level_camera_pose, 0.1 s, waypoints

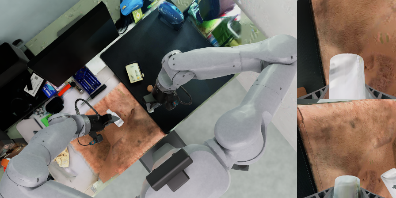R 11 1227 76, -36 80 -48, -80 -53 -29, 20. L -133 1296 38, 67 72 15, -66 68 -31, 28. Camera 1366, 0 100 9, 100 0 0
R503807269464580452420447471020 L467824259567572515434568469028

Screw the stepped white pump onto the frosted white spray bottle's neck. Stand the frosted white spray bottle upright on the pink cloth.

R499807269468581450433444452000 L468825260569571512429570491000
